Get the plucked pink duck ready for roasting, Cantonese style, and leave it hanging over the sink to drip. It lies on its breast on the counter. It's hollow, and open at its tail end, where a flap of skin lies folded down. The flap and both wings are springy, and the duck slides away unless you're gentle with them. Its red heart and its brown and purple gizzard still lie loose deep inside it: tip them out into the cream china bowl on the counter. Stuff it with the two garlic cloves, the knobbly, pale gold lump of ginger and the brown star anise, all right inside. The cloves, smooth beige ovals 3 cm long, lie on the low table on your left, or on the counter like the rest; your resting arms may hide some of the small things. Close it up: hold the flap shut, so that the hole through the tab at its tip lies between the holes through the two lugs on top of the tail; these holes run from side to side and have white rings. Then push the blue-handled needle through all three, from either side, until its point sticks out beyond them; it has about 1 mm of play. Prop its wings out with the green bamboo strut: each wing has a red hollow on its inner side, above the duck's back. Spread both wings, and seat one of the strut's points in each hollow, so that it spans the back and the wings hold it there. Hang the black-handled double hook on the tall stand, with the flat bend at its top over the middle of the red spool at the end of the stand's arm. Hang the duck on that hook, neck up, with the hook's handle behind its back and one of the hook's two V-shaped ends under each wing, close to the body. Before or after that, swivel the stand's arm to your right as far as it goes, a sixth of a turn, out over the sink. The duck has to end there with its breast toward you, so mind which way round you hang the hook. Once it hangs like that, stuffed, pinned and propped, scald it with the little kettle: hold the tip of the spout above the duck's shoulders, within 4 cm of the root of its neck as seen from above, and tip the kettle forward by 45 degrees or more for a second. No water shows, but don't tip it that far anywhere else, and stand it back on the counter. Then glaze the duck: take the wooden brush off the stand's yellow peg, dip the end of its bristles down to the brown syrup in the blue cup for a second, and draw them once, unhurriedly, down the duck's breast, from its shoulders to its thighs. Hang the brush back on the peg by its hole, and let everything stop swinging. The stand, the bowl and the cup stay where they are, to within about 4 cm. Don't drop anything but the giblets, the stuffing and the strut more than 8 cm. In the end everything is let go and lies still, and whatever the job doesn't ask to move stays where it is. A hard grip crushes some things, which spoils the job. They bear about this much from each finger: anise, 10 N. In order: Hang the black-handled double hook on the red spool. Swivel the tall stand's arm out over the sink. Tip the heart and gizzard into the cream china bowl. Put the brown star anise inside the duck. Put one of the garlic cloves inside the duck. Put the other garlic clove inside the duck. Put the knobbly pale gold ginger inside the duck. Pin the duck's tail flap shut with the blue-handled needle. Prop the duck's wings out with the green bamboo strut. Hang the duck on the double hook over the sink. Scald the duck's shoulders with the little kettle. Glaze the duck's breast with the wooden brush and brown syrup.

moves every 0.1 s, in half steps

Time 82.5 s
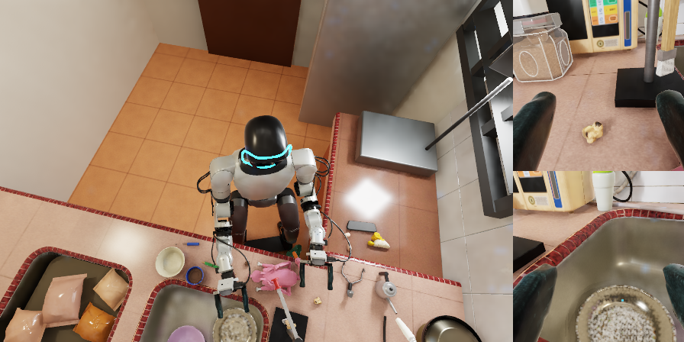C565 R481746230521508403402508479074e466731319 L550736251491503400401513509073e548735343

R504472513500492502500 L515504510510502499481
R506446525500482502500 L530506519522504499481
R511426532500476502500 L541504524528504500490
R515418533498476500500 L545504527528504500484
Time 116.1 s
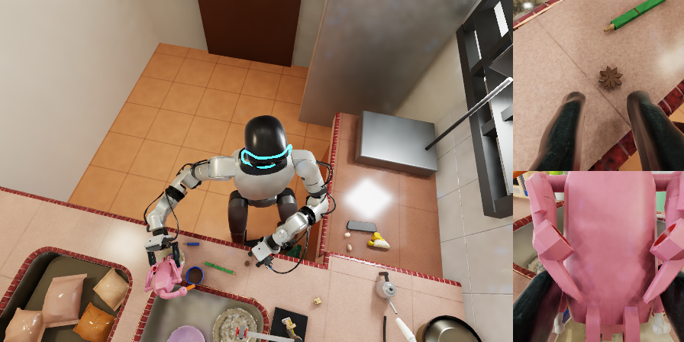C565 R424730263527515405404503473062e435720345 L496752275441568457440499580029e555725321

R503494507472498496490 L491498503
R503498505488498500490 L494500501
R508498503
R508500503
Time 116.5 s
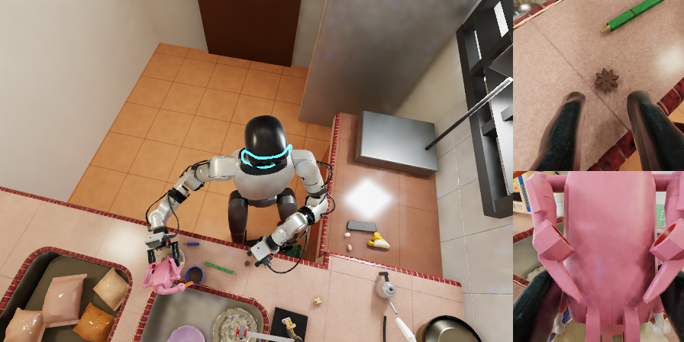C565 R423730264527506404404502473062e437722344 L495752275441568457440499580029e555725321

R508500501
R510500501
R508502501
R508502501
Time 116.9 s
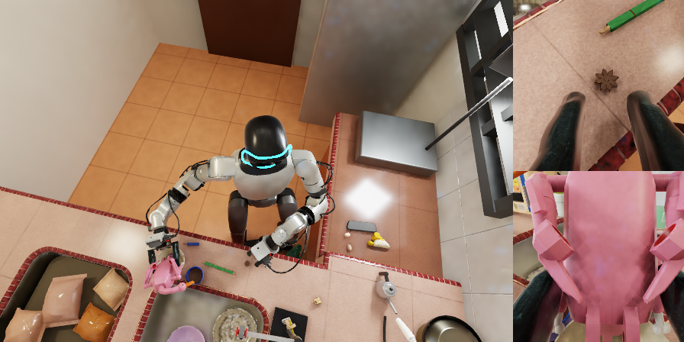C565 R424729264527506404404501473062e437722344 L495752275441568457440499580029e555725321

R504502503
hold
hold
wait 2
L493506495
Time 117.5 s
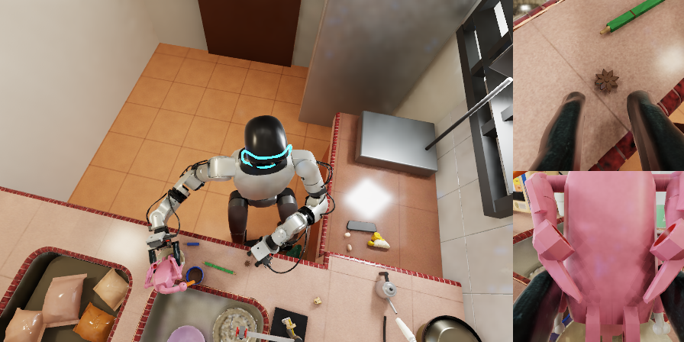C565 R424730264528506404404501472062e437722344 L495752275441568457441499580029e555725321

L485512490
L480518487
L480520485
L480522485
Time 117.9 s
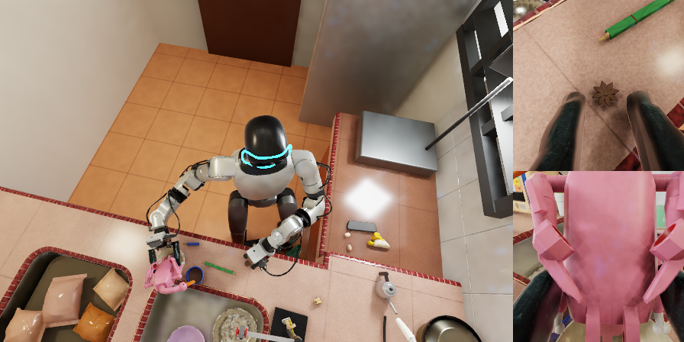C565 R424730264528506404404501472062e437722344 L491755273440568457441499580029e552725319

L482522485
L489514490500500500495
L497508495500500500495
L500502500500500500495
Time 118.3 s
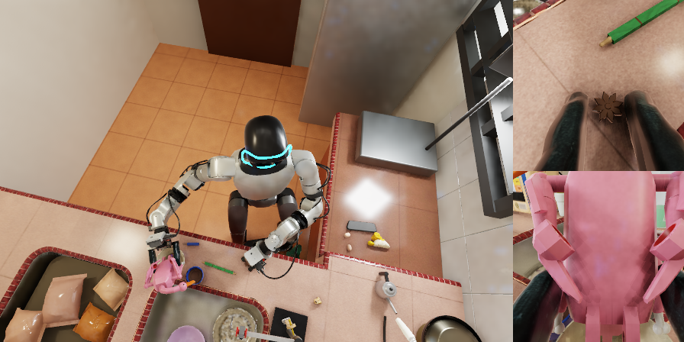C565 R424730264528506404404501472062e437722344 L489757271440568457441499580025e550725318

hold
hold
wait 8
L500502500502500500495
L500502500502500500495
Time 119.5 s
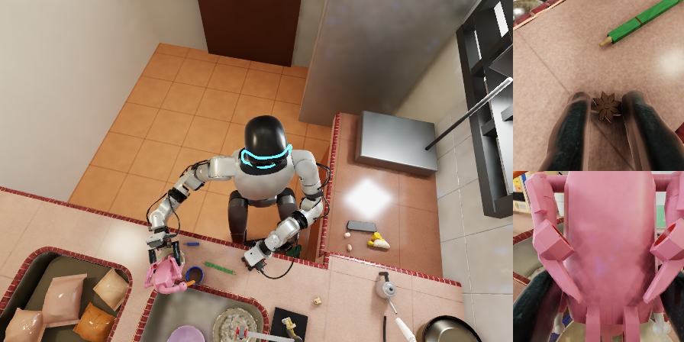C565 R424730264528506404404501472062e437722344 L489757271441568457441499580022e550725318

hold
hold
hold
hold
hold
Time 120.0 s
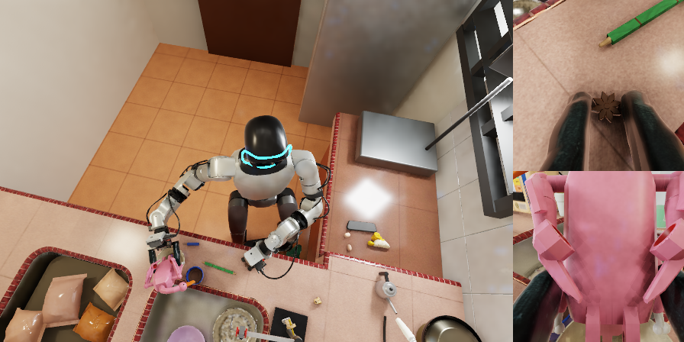C565 R424730264528506404404501472062e437722344 L489757271440568457441499581021e550725318

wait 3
L502500500500500498495
L502500500500500498508
hold
hold
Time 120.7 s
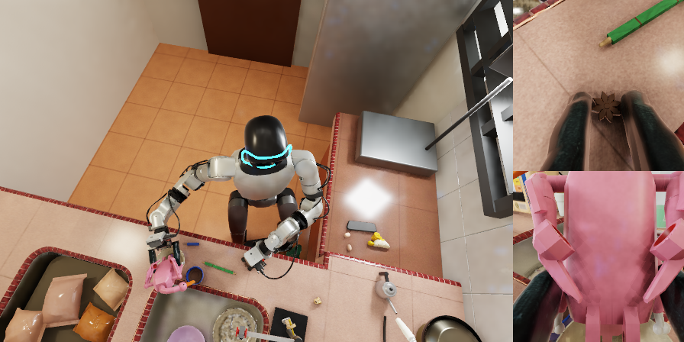C565 R424730264528506404404501472062e437722344 L489757271440568457441499581021e550725318

hold
L507464505
L513428510
L507430505
L498456498495500505500
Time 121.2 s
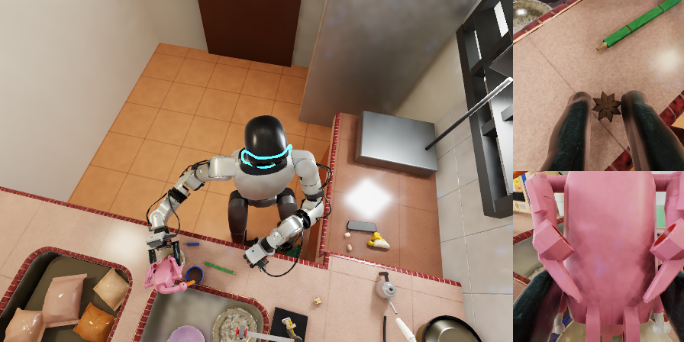C565 R424730264528506404404502472062e437722344 L492750273442570459441498581021e550724317

L495482495495500505500
L493486493495500505500
L493486493495500505500
L495486493495500503500
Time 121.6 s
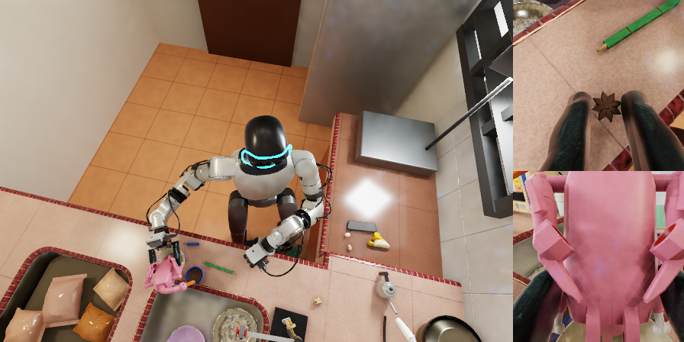C565 R424730264528506404404502472062e437722344 L491749273441570459441498581021e550723317

L495488493
L496492497
L496496497
hold
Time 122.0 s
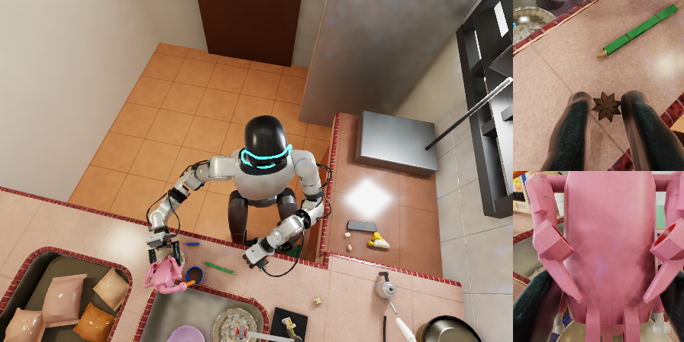C565 R424730264528506404404502472062e437722345 L491748273440568458441498581021e551723317

hold
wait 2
R514474500500492512490 L518490503497496504500
R528448502501486522490 L536478503497492508500
R530444500501486522490 L535474507497492510500
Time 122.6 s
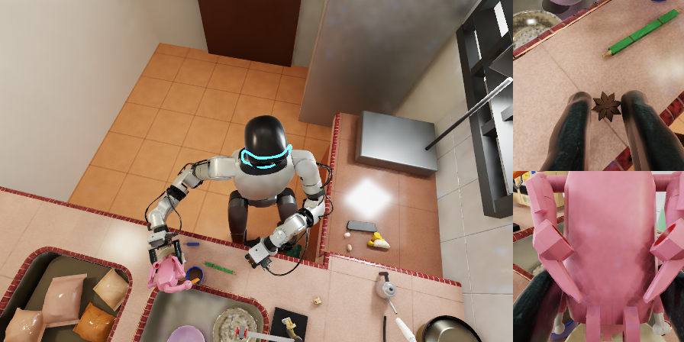C565 R427725265533510406406494466062e436720346 L494745272440566455439498579021e553724318

R535446499494486525490 L541472508499490510500
R538454500491484531490 L551470510498488512500
R544464503488484541490 L559464509498488514500
R544476503484486542490 L559462509496488514500
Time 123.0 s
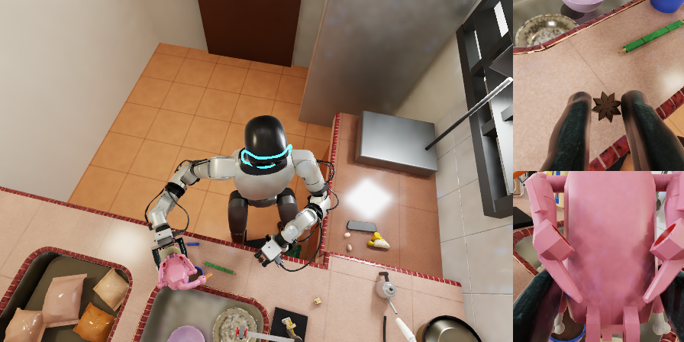C565 R435718265541512409413476458062e433717348 L503740273439561449433495574021e559725324

R546486501482486542490 L557462509496488516500
R546496501482486542490 L557464511496488516500
R546502503480486541490 L557464509498488514500
R544502503480486541490 L553462508496488514500
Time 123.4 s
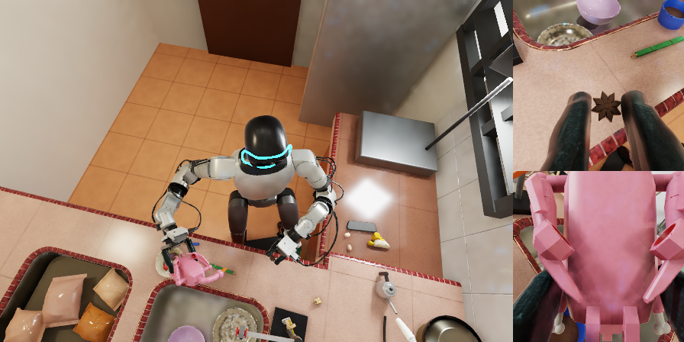C565 R443717265546513412424454453062e434717348 L512734274439555443428491569021e564724329

R546502501480486541490 L549466509498490512500
R546502501480486539490 L547472511499490510500e533486533
R546502501478486539490 L543474508501492510500e532484531
R546500501478488539490 L539476508501492510500
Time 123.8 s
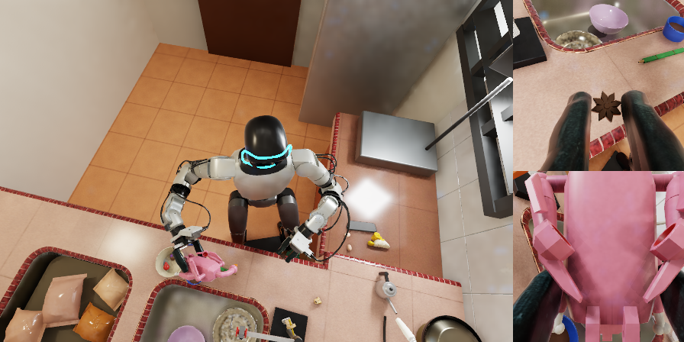C565 R452718266553515416445431453062e434718348 L522728275439549438424488564021e570722335

R548500501478488539490 L533478507498492512500
R548498501478486539490 L533482507501492508500
R547500499478486537490 L531482507501492508500
R547500499478486537490 L529484506501494506500
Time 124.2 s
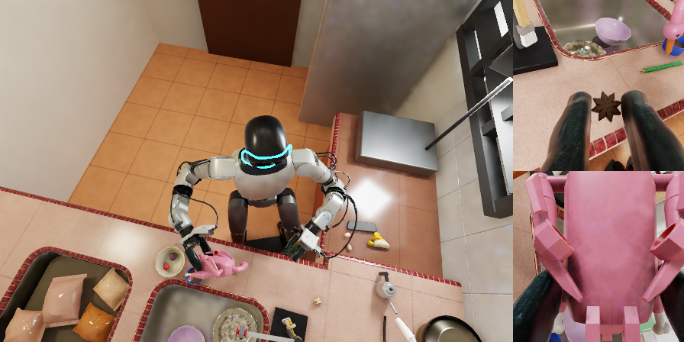C565 R461718267557518420468415458062e434718347 L527723275439544434422484561021e572721338

R547500499478486539490 L529490508501494504500
R549500499478486539490 L525490508501494504500
R549500499478486537490 L523492507501494504500
R549500499478486537490 L521494507503496505500
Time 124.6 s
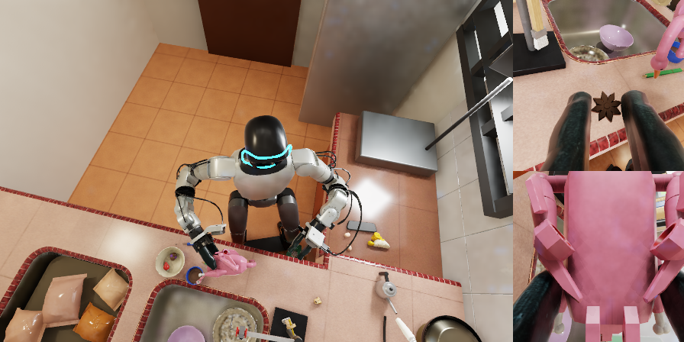C565 R469718268560522423490407465062e434718345 L530720276440542432421483559021e573720340

R549500499476486537490 L521496507504496503500
R547500499476486537490 L519496505504496503500
R543500496477488533490 L519498505506496503500
R539500496480490527490 L517500507506496503500
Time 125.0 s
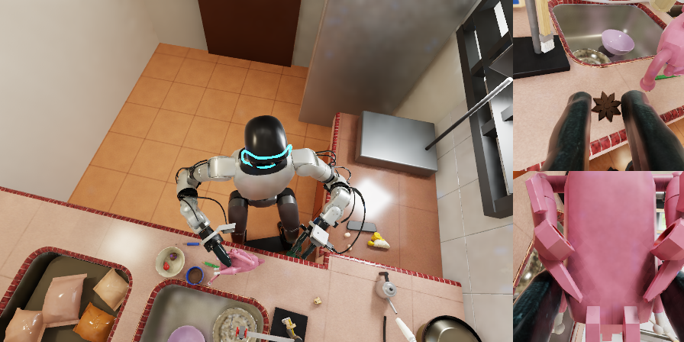C565 R479718269563527427517404479062e434719342 L533718276440540430420481558021e574720341

R531500497483492522490 L515504506506496503500
R517500494488496512490 L512506504
R513498494490498511490 L512506504
R513496494491498509490 L512506504
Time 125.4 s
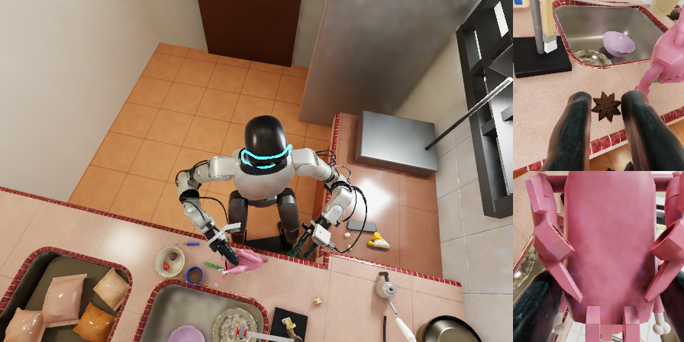C565 R483719269564529429527405486062e434719339 L534717277441539430420480557021e574719342

R515496494491496509490 L511506506504498501500
R513498494491498509490 L509506505
R513498494490498511490 L510506503
R515498494488496510490 L510504503504498501500
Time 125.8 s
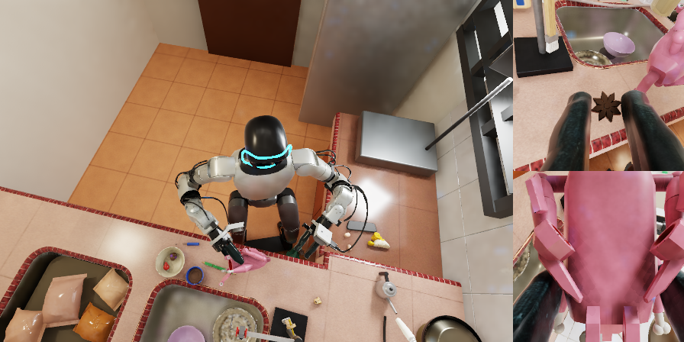C565 R486719269565530430534406491062e434719338 L535717277441539429420480556021e574719342

R509498493491500505490 L508506503
R503496492 L508506503
R501494494 L508510503e508492511
R499494492 L505510505
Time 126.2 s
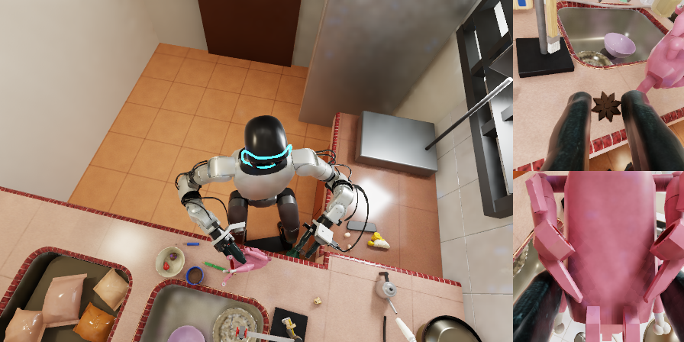C565 R487720269565531430537407493062e434719337 L536716277441539429419480556021e575719342

R497494491 L504510503
R497494491 L502510502
R497494493 L502508502
R499496496 L502506502
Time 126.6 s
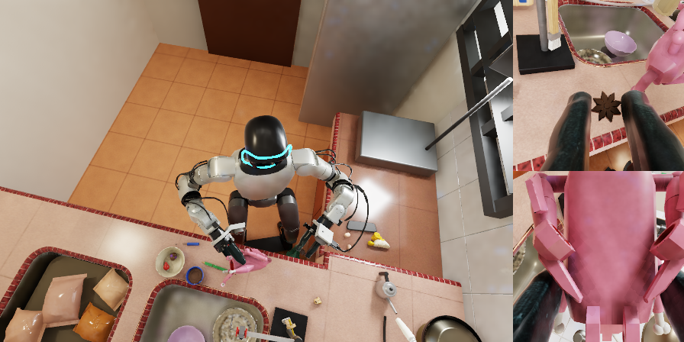C565 R487719269564529429536407494062e435719337 L536717277441540429419479555021e575718343

R498498498
hold
hold
hold
R520502501492492513490 L506496501500498502500
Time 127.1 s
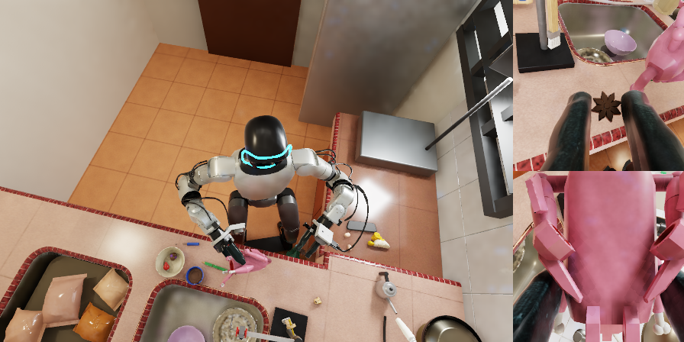C565 R487719268564529429536407495062e435719336 L536717277441540430419479555021e575718343

R540502502484484524490 L512492502
R554506506479480531490 L518486501499496504500
R555512510477478535490 L518484501497494504500
R553512510477478535490 L516486502497494504500
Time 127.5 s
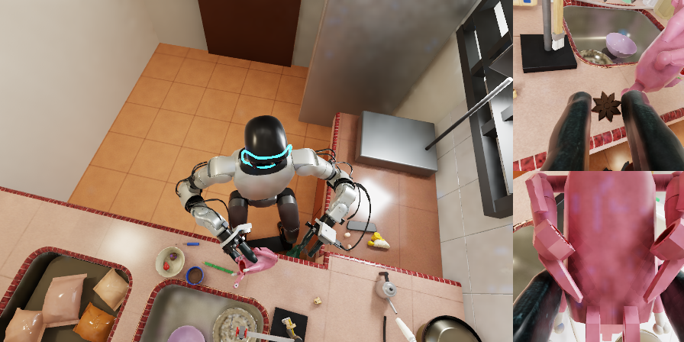C565 R495718268567530432548413510062e436720331 L538716278442539429419477554021e576717344

R553512508477478535490 L518486503499496504500
R553512508477480533490 L518486503499496504500
R553512508477480533490 L518486503
R554512506477480533490 L518486503499496504500
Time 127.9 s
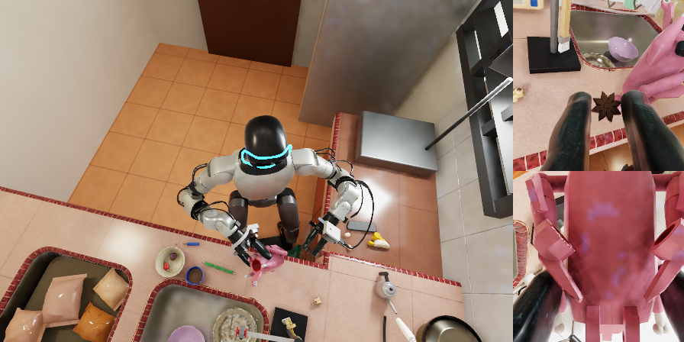C565 R506719270571533438562429532062e439719322 L541714278443537427418475552021e576717346

R554512506477480535490 L518486503499496504500
R550514503477482535490 L518486503497496504500
R550514503477482535490e539500455 L518486503497496504500
R548514503477482535490e541498456 L518486503499494504500
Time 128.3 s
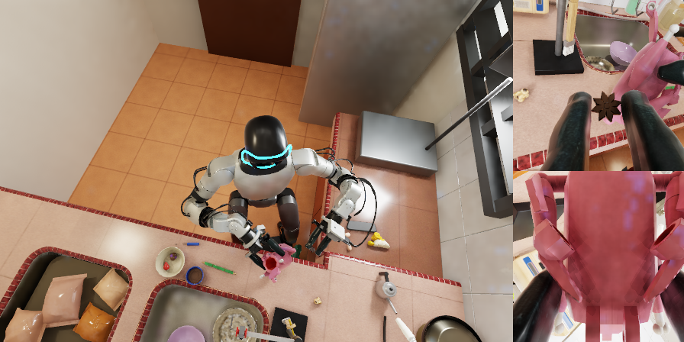C565 R516720271572538442568448551062e445718313 L544712278444535425417474550021e577716347

R548512501477482535490 L518486503499494504500
R547512499475482535490 L518486503499496504500
R549512499475482535490 L520486503499496504500
R547512497475484535490 L520486503499496504500
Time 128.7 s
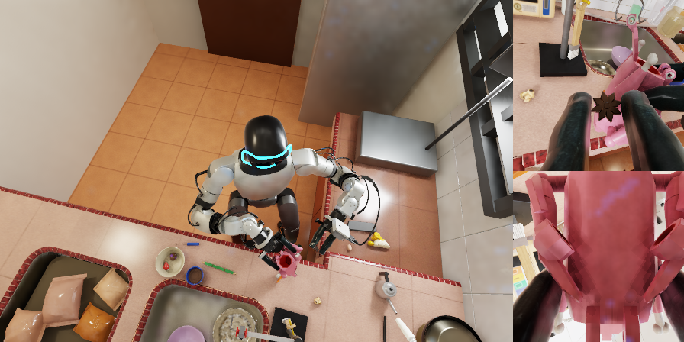C565 R526721272572544447568470567062e453716304 L547709279445534424417472548021e578715348

R547510497475484535490 L518486505499496504500
R545510497475484533490 L520484503499494504500
R545510495473484532490 L522482503499494504500
R526506492481492521490 L524472502497496504500
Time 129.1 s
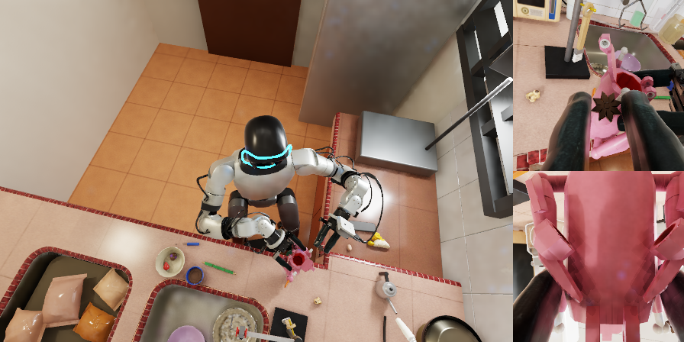C565 R535722273571550450561492578062e461712298 L550707279446532422416470546021e578713348

R508502489488500510490 L524462502497500504500
R498498490495504503490 L487466492497514493500
R498492488496506501490 L450476484498526486500
R498492488496504501490 L451494487500524488500e510472471
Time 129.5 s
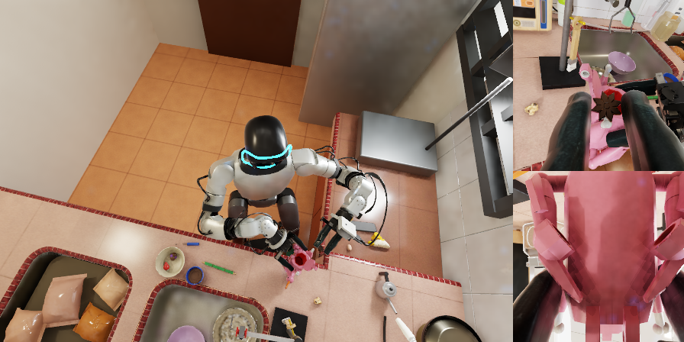C565 R535723273569551449561495579062e462711297 L546701278441533427419476554021e581708344

R499490490 L455508487503520490500
R499492494 L458508484501518490500
R499494496 L456504481500518488500
R501494496 L468508485500512488500
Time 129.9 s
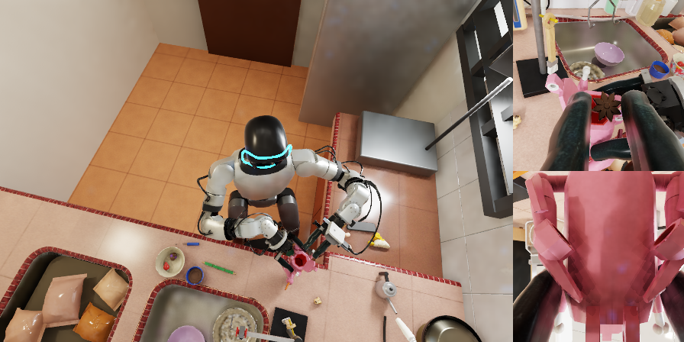C565 R535723272569551448562496578062e463711297 L538702275434538435425480564021e581705338

R500496498 L480512485501506492500
L488514484
L492510483
L494508483
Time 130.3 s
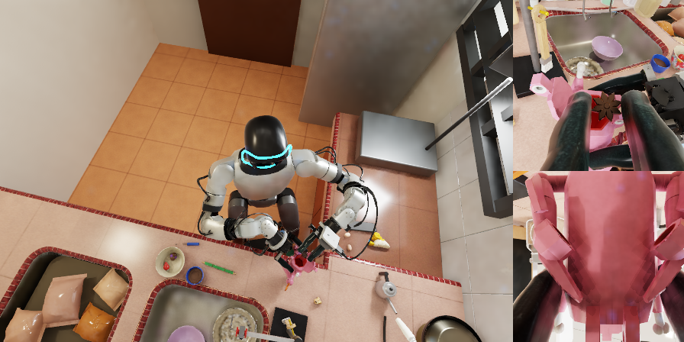C565 R535722272569550448562497578062e463710297 L535705273434541437426481565021e581705335

L496504485
L496504485
L494502485496500499500
L496500487
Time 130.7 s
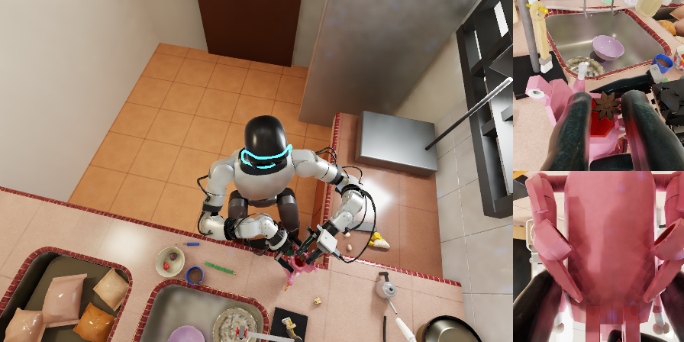C565 R535722272569550448562497578062e463710297 L534707272434541437426481565021e580707334

L499496492
L501492494
L501492494
L501492496
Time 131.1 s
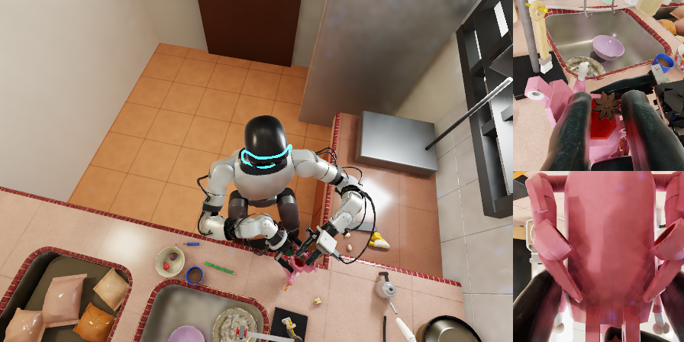C565 R535722272569550448562497578062e463710297 L534707271434541437426481565021e580707334

L501492496
L501492496
L502494498
L502496498
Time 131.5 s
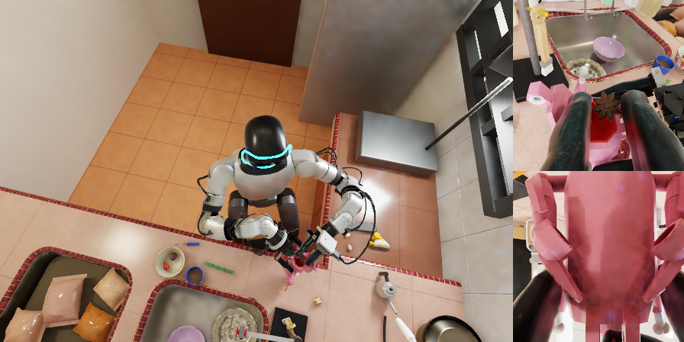C565 R535722272569550448562497578062e463710297 L534707271434540437426482565021e579707333

hold
hold
hold
L500504498
L501510496
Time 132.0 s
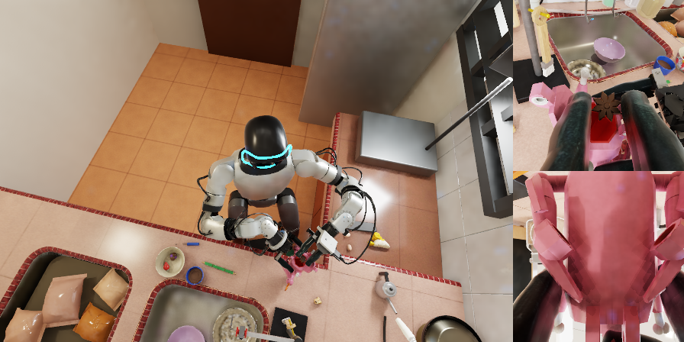C565 R535722272569550448562497578062e463710297 L534706271434539436426482565021e579707333

L498510498500500500514
L496510501502500498512
L495508503502502498506
L498508502
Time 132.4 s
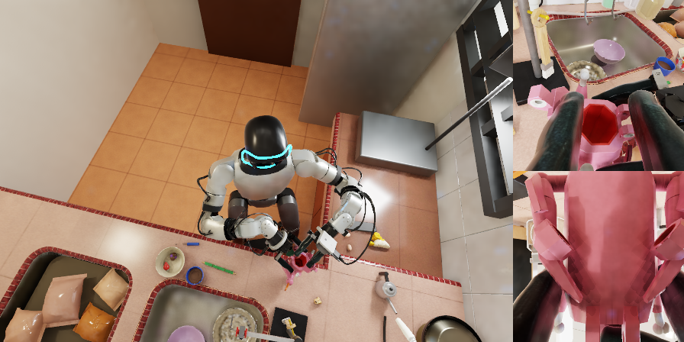C565 R535722272569550448562497578062e463710297 L534707270434539436427483566032e579707333

L498508502
L500508502
L517490521502496500500
L534474542501492504500
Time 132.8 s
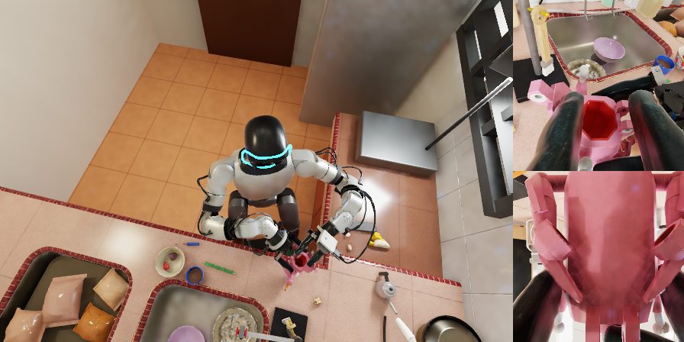C565 R535722272569550448562497578062e463710297 L534707271434539436426482565032e580707334

L558476543502482512500
L570482531499474520500
L552486518495480518500
L552490516496480514500
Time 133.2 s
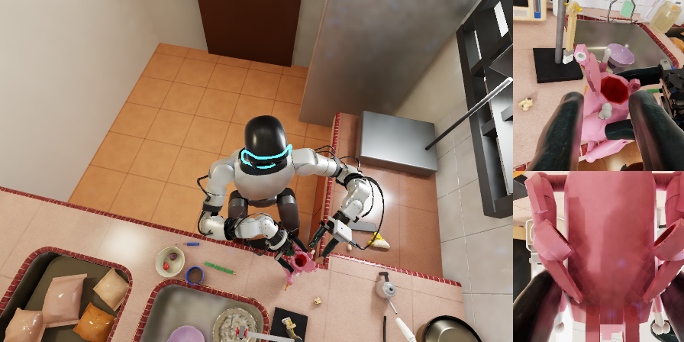C565 R535722272569550448562497578062e463710297 L546705277441535427419474553032e581709346

L562500517498476514500
L562506517500476512500
L560520517499478504500
L558536521503482496500
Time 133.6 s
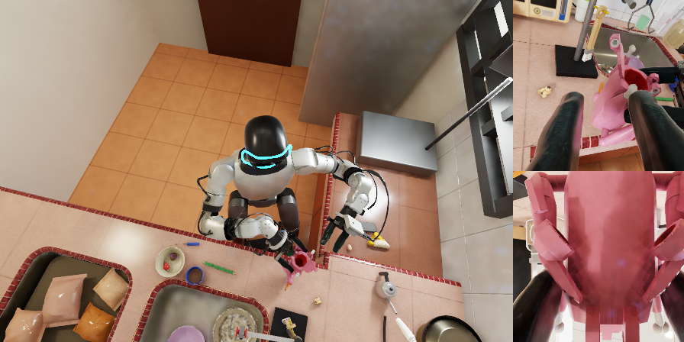C565 R535722272569550448562497578062e463710297 L555707280448532421415468543032e579712352

L561550523507480491500
L540530514503488492500
L534536513504490488505
L538550518506490485505
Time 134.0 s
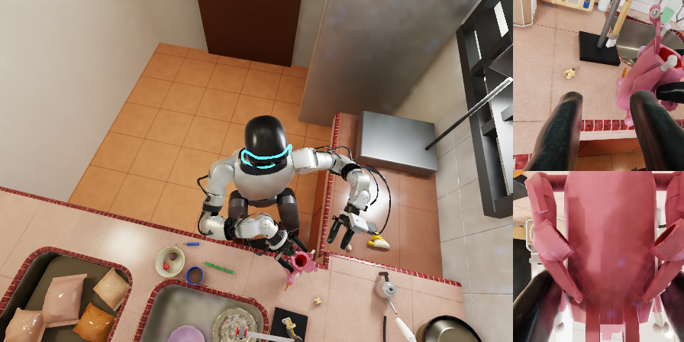C565 R535722272569550448562497578062e463710297 L565716284459538417410471532035e577713359

L545566523511488481500
L530544515506494487500
L528546514506494487500
L536556519510492485500
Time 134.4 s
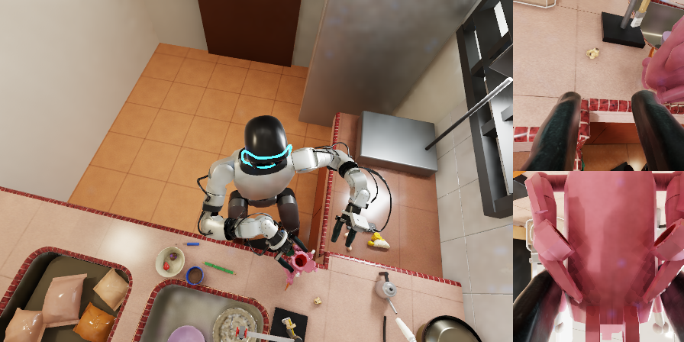C565 R535722272569550448562497578062e463710297 L571725286467545417406478525036e575714364

L543570525513490482500
L530550517508494487500
L528550516508494487508
L534558519510492485508
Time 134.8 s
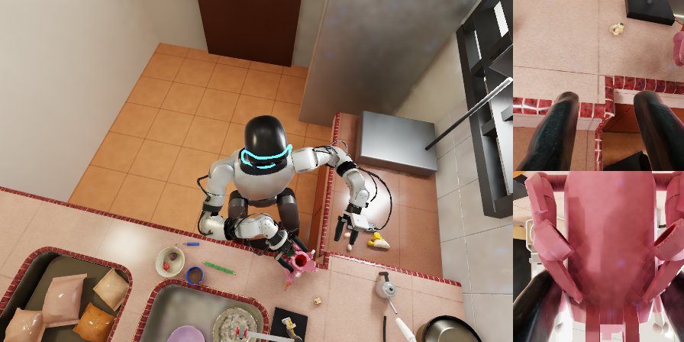C565 R535722272569550448562497578062e463710297 L578735289476552418403485519041e573714367

L543570527513490484500
L529550521510492487500
L528552518510492489500
L532562517514492490500
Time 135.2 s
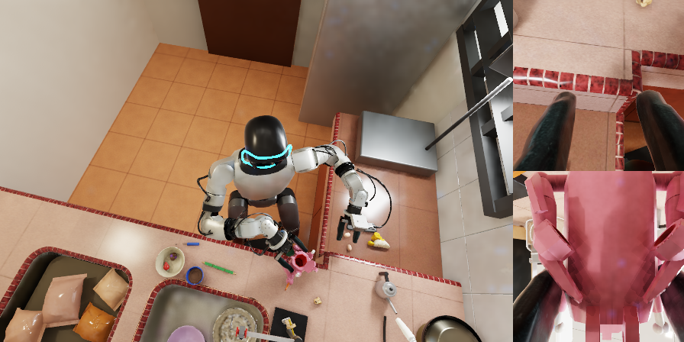C565 R535722272569550448562497578062e463710297 L584744292485558420401492513043e572715369

L539576522518490489500
L526554516514494490500
L524556514513492492500
L527564512517490494500
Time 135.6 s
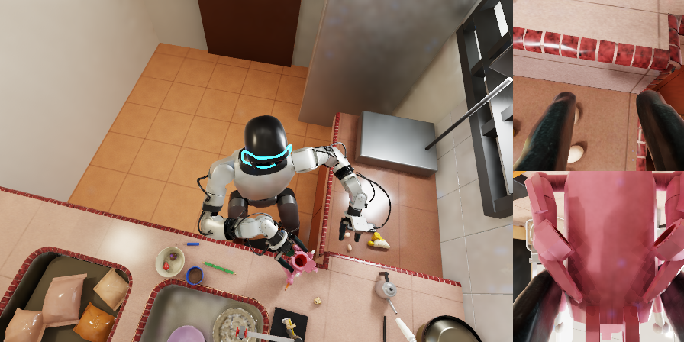C565 R535722272569550448562497578062e463710297 L589755294493565425400496506043e571717367

L530574513521490495500
L522558513517492496500
L518550513516494498500
L515544510514494500500
